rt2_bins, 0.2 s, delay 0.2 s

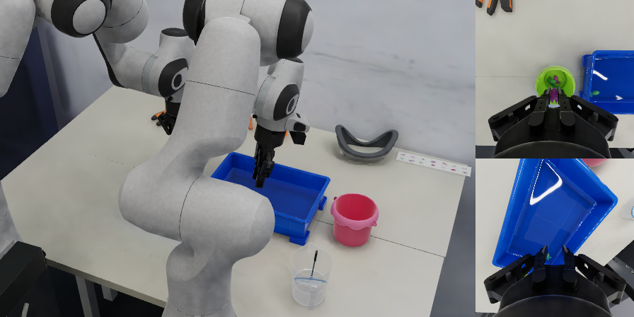R 523 -147 120, -22 13 -97, -85 -51 13, 34. L 545 88 143, 0 1 -100, 2 -100 -1, 14. Camera -643 -614 1130, 73 33 -60, 41 -91 0

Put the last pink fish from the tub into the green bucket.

0 127 138 127 128 131 122 153 128 129 128 128 128 128 254
